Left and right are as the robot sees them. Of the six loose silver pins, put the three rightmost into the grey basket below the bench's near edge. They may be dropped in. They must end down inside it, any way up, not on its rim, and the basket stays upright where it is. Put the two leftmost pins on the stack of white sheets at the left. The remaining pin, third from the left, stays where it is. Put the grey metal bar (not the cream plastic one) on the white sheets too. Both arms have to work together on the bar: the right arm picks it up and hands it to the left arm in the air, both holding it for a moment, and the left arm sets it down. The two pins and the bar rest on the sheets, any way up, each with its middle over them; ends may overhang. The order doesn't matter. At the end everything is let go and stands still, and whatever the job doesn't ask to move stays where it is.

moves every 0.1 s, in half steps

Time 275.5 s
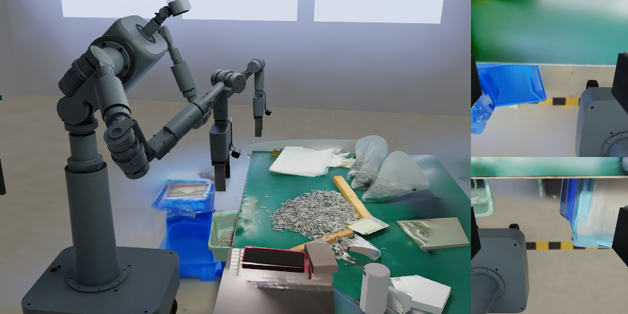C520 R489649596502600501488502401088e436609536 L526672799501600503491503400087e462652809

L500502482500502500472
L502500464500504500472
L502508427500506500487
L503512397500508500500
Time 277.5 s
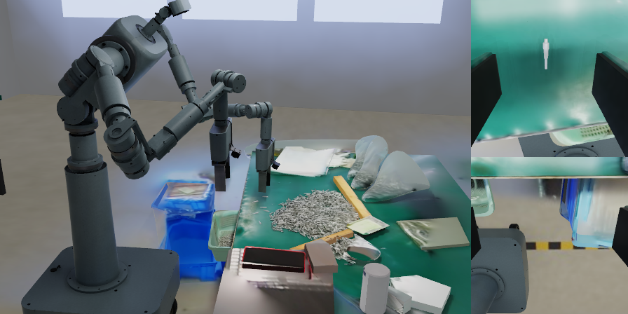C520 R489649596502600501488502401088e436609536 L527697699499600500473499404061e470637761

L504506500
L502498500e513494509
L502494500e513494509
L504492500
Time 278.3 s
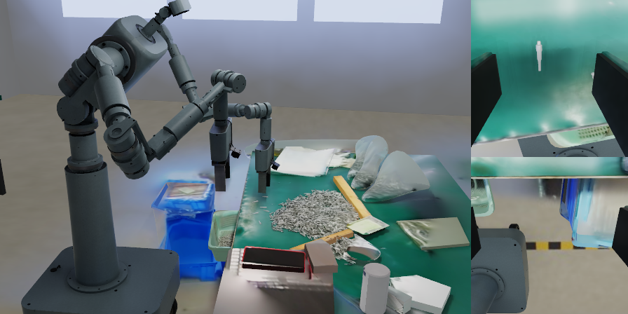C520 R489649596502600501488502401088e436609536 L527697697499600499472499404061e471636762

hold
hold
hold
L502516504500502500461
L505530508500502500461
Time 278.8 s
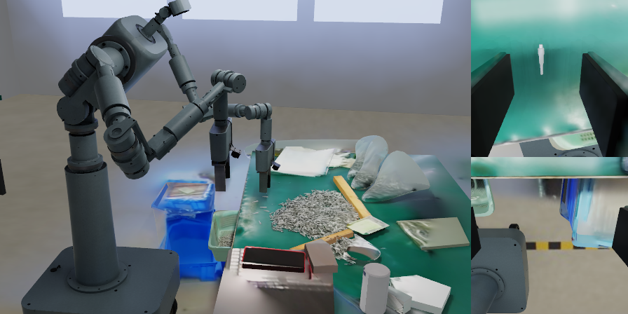C520 R489649596502600501488502401088e436609536 L528699698500600499471499404034e471637763

L503534510500500500478
L503534508500500500495
L500526504e509498513
L500514502e511496511
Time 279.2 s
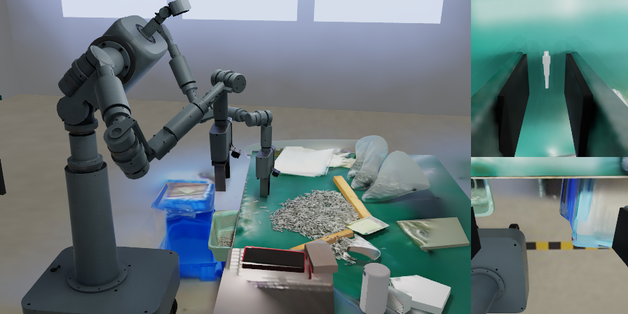C520 R489649596502600501488502401088e436609536 L527705699499600499471499404023e471638765

L500506502
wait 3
L500502500
L500504500
L500504500
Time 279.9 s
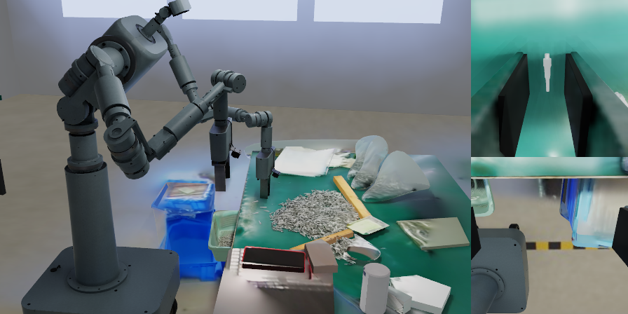C520 R489649596502600501488502401088e436609536 L528706699499600499471499404023e471637765

L500506500
L500506500
L500506500
L500500500
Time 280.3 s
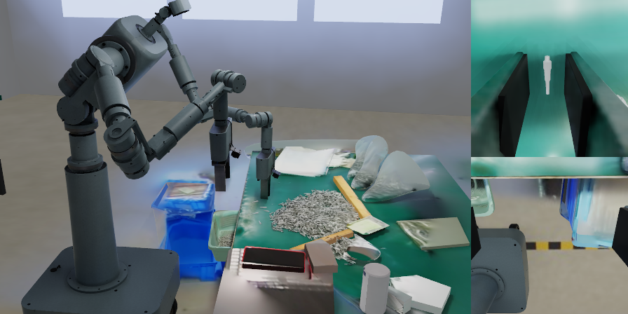C520 R489649596502600501488502401088e436609536 L528706699499600499471499404022e472637765

L500500500
hold
L498498500
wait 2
R507510511500514500460 L500500500500500500478
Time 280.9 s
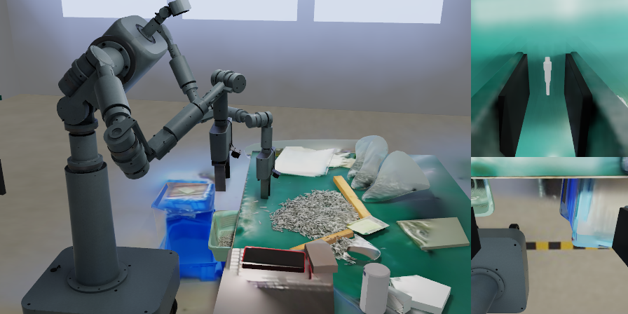C520 R489649596503600501486502401080e437610538 L528706699500600499471499404014e472637765

R517520524500526500460 L500500500500500500478
R532544551500534502465 L500500500500500500495
R544562574500542502483
R549570585500546502493 L500482502
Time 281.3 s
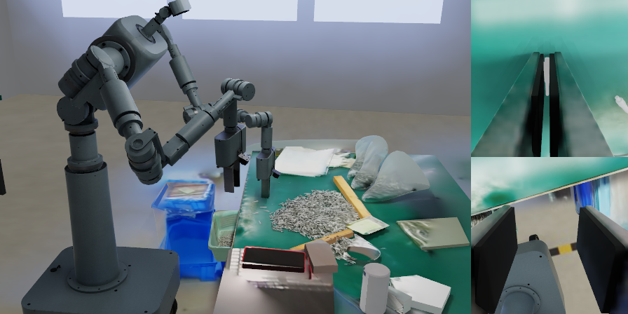C520 R498659608503600500457501410038e444618549 L528706699500600499471499404002e472637766

R550574589502548502500 L500464502
R552574589502550502500e537548587 L509452529
R552574589500552502500e534544591 L520446560
R551574585500552502500 L532466591
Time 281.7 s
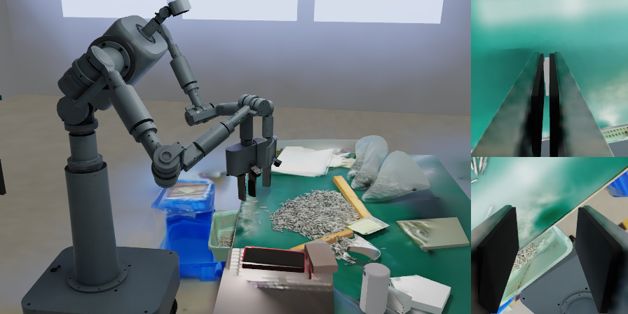C520 R510675626502600500425502434037e452629568 L531696708500600499470499405003e473639771

R549576585500552502500 L536490613
R547578580500548502500 L539498621
R542578574500544502500 L537502625
R526570552500538504500 L537502627
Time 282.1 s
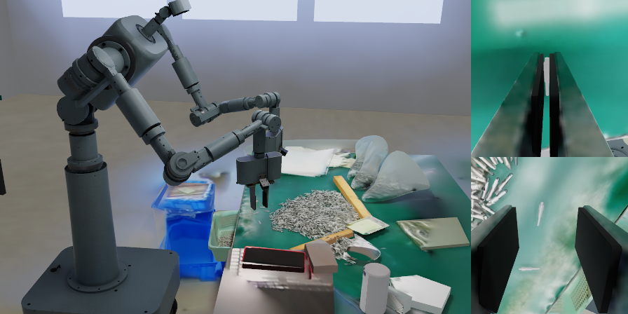C520 R520691643501600500407501465037e455636586 L539695733500600499470499404003e475642788

R516560535500534502500 L537502625e494512561
R508540519500520500500 L537502623e491510551
R500526502500506502500 L534502613
R498514500 L528506596
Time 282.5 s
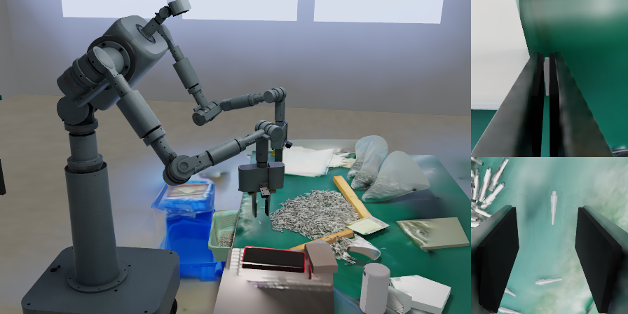C520 R521700646500600500403500477037e454639592 L546696759500600499471499404002e474644800

R498502500 L525510584
R500500500 L516522561e492506515
L510532537e486510497
L504528518
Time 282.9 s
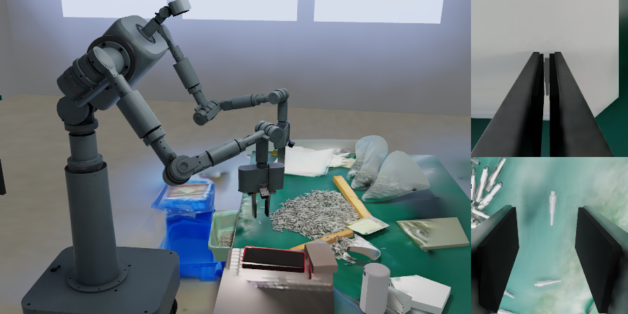C520 R521700646500600500403500477037e454639592 L550701771500600500471500404003e473645806

L500518504
L500510500
hold
hold
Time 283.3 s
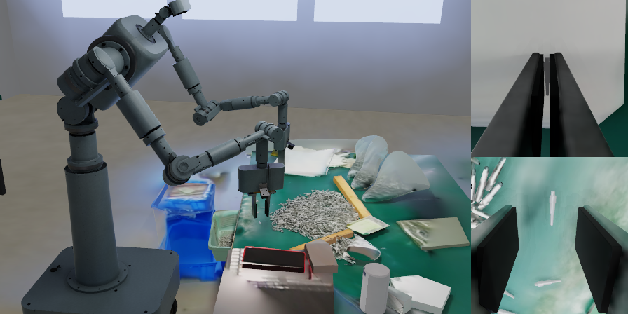C520 R521700646500600500403500477037e454639592 L550703771500600500471500404003e472645806

hold
hold
R497510494500502500485 L500500500500500500526
R497520490500504500485 L500500500500500500526
R497524490500504500495 L500486500500500500513
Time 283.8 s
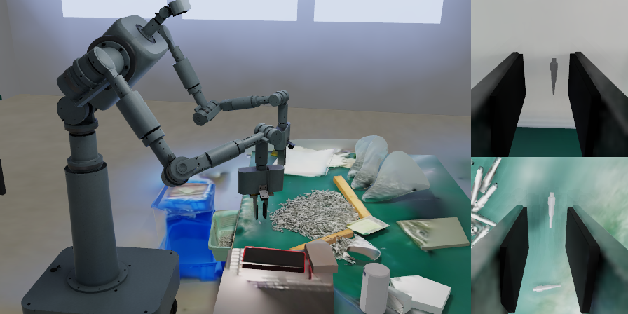C520 R520703646500600500402500478024e453640592 L550702772500600500472500404028e472645806

R497524494 L498472500
R498518498 L502458500e506496479
R498510500 L502448500e507494475
R498504500 L502460496
